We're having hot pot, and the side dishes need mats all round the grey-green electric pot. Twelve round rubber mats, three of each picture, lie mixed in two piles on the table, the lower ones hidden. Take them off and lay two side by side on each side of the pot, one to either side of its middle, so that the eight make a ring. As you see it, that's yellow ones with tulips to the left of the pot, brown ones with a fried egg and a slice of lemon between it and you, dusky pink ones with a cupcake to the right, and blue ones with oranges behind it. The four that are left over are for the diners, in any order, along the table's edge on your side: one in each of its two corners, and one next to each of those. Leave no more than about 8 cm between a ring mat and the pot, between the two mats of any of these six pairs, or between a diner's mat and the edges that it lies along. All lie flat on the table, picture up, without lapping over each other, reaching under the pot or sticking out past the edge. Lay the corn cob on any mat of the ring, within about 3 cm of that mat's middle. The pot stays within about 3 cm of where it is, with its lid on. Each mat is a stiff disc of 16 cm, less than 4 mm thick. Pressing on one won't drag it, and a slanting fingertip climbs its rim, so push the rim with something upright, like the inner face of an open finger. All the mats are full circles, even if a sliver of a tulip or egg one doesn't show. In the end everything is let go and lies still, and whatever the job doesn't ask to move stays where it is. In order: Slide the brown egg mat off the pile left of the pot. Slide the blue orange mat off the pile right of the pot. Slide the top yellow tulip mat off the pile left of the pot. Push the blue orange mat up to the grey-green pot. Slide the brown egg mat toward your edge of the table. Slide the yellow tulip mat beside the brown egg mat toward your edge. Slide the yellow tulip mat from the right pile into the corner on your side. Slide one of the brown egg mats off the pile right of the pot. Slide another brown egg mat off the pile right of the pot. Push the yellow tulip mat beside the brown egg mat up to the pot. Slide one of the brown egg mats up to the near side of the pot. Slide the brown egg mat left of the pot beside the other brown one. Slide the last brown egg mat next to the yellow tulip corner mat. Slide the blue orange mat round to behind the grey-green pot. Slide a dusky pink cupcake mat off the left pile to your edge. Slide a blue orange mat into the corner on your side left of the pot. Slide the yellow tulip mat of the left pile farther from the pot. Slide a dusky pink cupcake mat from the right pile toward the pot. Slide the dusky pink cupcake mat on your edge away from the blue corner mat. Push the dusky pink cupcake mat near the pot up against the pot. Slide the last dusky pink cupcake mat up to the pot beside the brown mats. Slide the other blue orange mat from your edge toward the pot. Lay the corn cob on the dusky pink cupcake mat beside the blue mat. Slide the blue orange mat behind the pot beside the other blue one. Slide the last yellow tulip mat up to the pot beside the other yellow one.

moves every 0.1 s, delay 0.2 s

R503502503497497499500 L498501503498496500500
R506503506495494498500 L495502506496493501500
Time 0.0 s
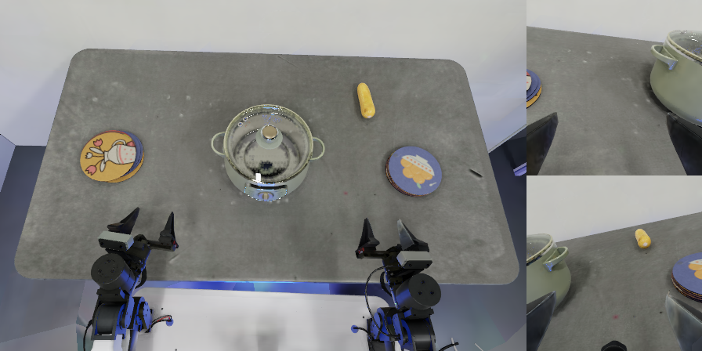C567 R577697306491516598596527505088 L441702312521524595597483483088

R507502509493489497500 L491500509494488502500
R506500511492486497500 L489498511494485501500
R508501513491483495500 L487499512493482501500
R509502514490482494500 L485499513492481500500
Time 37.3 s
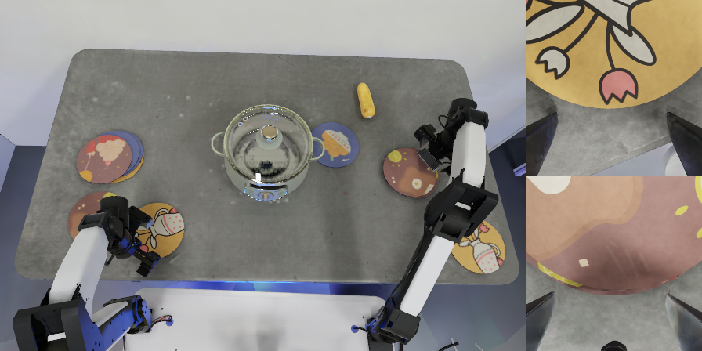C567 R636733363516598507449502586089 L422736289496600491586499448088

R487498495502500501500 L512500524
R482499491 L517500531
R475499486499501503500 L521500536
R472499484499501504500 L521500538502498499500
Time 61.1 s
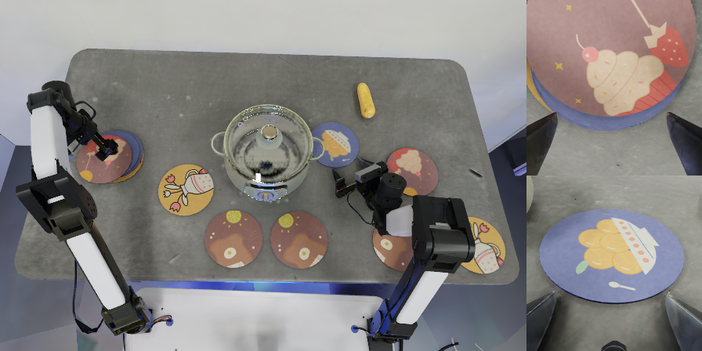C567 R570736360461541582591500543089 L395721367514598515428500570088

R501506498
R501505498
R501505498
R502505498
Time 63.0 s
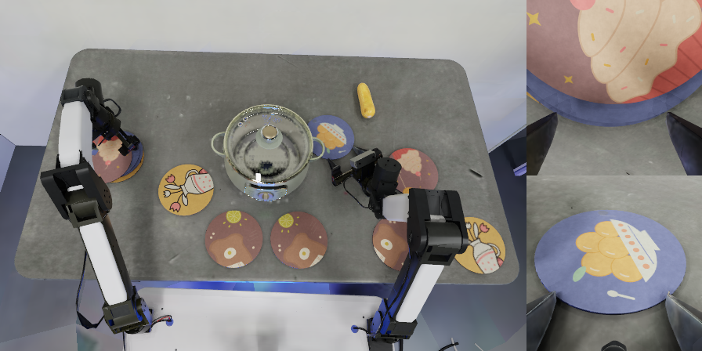C567 R566736370458543580588499547089 L405732376514598512431501572088

R488499521501491500500 L489500493
R487499521501491501500 L488499493500496501500
R486499521501491500500 L487499493499493501500
R485499520500492500500 L485499492498487502500
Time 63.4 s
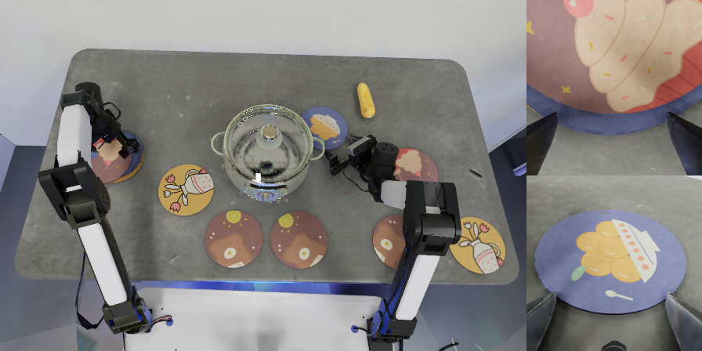C567 R563736379450543575583500556089 L404734375515598514431500573088

R484499520500492500500 L483499492498484502500
R483499519501492501500 L481499490498481502500
R482499519501492501500 L480499487498479502500
R481500518501493501500 L480500484497478502500
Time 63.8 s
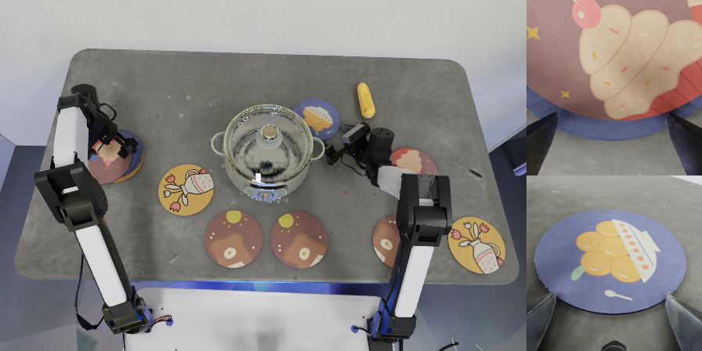C567 R559736388443544570577499563089 L402734374514598515422501563088

R480500518500494500500 L480500482497478502500
R480500517500495500500 L482499478497478502500
R481500516501495500500 L483500474497478502500
R482500513501496501500 L487500466496478501500
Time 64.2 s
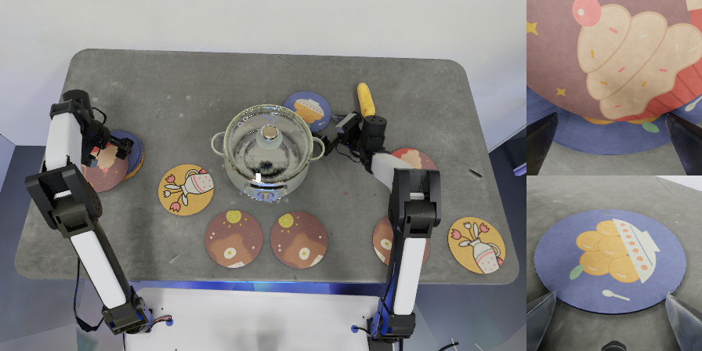C567 R553736396438544566573499569089 L397734370509598517409501542088

R484500512501497501500 L491500461496478501500
R488500509 L496500457496481501500
R490500507 L500500457496483500500
R493500505 L501499470497489500500
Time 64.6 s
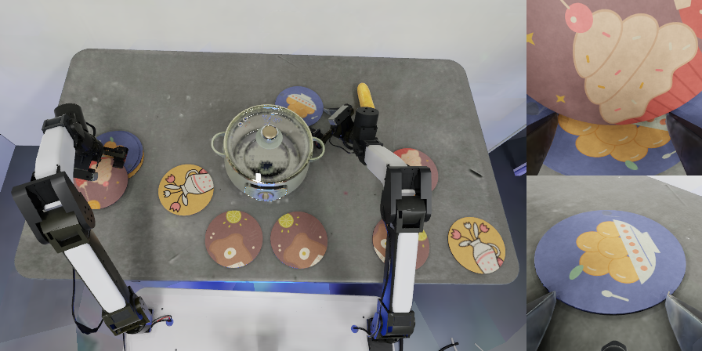C567 R548736401436544563570500571089 L392734358503599516402500518088

R495500503 L501499479498492500500
R496500502 L502499481499493499500
R498494500 L502502482498493499500
R500489498 L501505488499494499500
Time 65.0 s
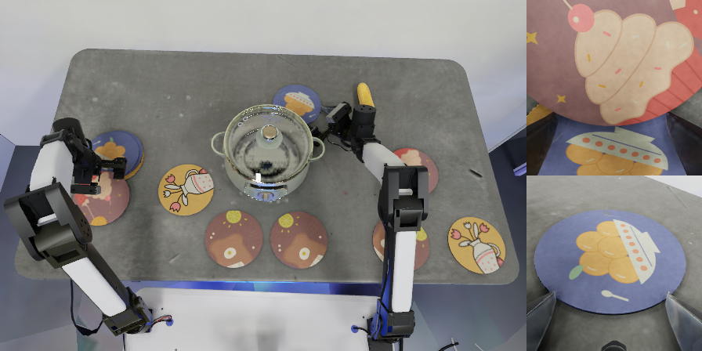C567 R546736402436544563570500572089 L393734348500599514400500504088

R504480495 L501505491499496500500
R507472493 L502505490499496499500
R504474497503498502500 L503503488498496499500
R501475503505498503500 L503503487497496498500
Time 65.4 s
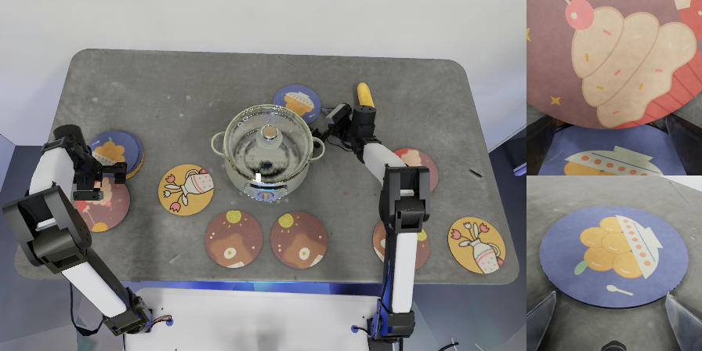C567 R547735400437547562570501571089 L393736345499599514400499498088

R498477505507497503500 L504503482496495498500
R497476506508497503500 L505503478496493498500
R497475506508497503500 L507502470495490498500
R497475507508497503500 L509501467495487498500
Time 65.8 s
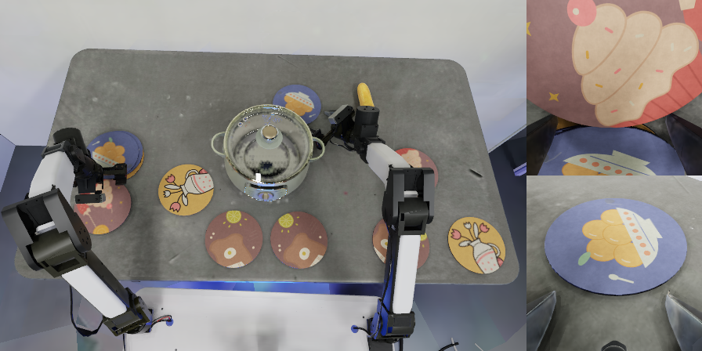C567 R549735398438550560571503571089 L393736343498599515400500492088

R498480506506498503500 L513500464496485498500
R498487504504499502500 L517500463496485498500
R499494501 L516500469497488498500
R499497501 L520500472497494498500
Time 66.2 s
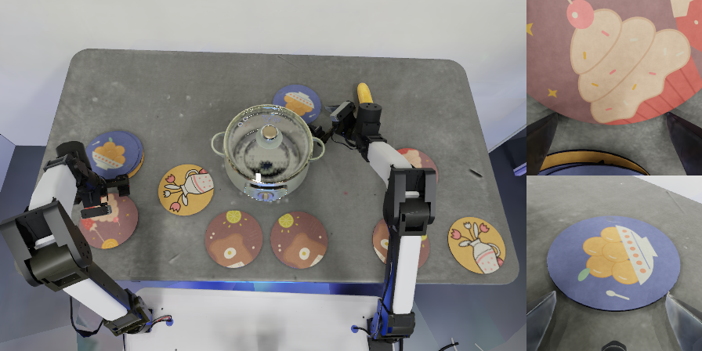C567 R548730399435545562569500572089 L396736331497600509403500477088

L524499473497498498500
L518499481497500498500
L513499486498502498500
L513499487498503499500
